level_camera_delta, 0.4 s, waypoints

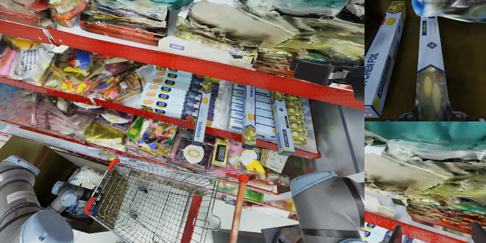R 272 225 275, -11 53 84, 99 3 11, 87. L -482 1355 147, 63 77 -11, 16 1 99, 32. Camera 1675, 5 86 51, 100 -5 0

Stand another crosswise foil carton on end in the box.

L503523499500500500468
